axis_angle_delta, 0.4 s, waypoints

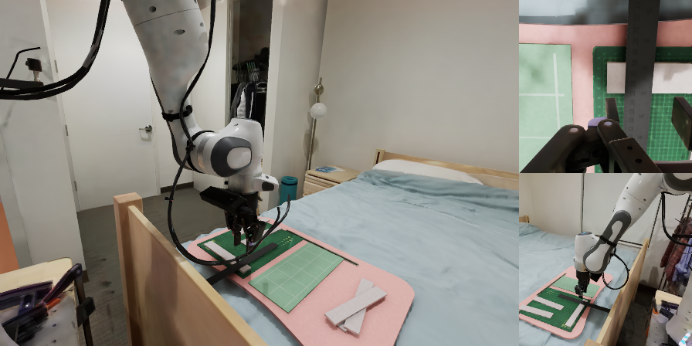R 511 28 94, 2 -2 -100, -13 99 -3, 45. Camera 156 -421 458, 64 72 -26, 76 -65 7

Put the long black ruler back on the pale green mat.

position: -0.3 0.3 0.1; rotation: 0.73 0.66 -0.18 1.6; gripper: 4.6
